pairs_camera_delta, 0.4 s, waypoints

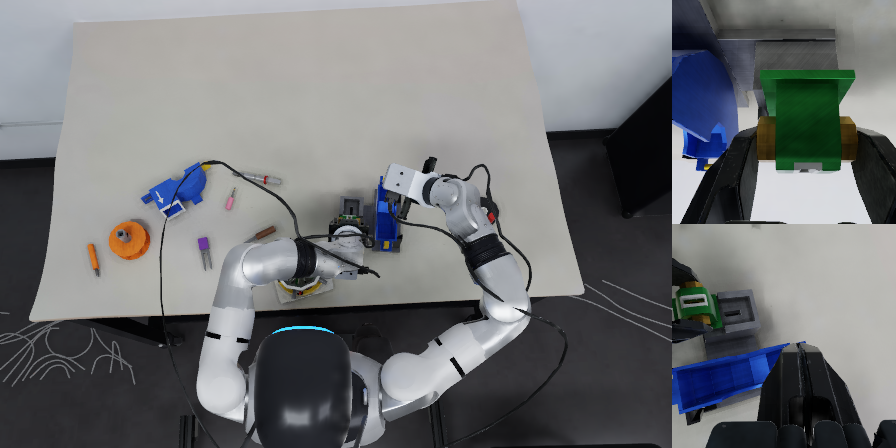R 109 -79 945, -54 -20 82, 30 -95 -3, 0. L 28 -4 1037, 4 -35 94, -100 -6 2, 46. Camera 1051, -1 -34 -94

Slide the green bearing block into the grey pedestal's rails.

R: position x=+0 y=+0 z=+0 rotation rx=-0.1 ry=+0.0 rz=+0.0 | L: position x=+2 y=-9 z=+8 rotation rx=-0.3 ry=+0.3 rz=+0.4 grip=-12
